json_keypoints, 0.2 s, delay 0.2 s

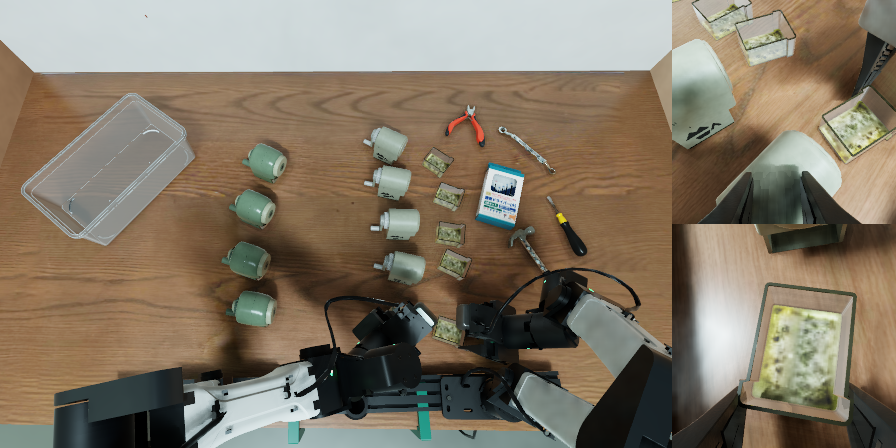R 112 -207 28, 1 62 -79, 98 -15 -10, 47. L 132 -86 90, 52 -58 -63, -75 -66 -2, 24. Camera 57 31 795, 35 1 -94, 0 -100 -1
{"right": {"points": [109.9, -281.4, 122.8, 78.5, -202.6, 31.6, 144.5, -212.4, 25.0]}, "left": {"points": [70.1, -16.2, 166.0, 115.3, -100.0, 89.7, 148.7, -71.0, 90.5]}}

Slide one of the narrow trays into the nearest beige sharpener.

{"right": {"points": [113.7, -284.3, 127.4, 90.9, -205.3, 35.6, 146.2, -213.5, 31.9]}, "left": {"points": [66.9, -7.3, 148.4, 107.9, -85.3, 64.1, 142.0, -56.7, 65.9]}}
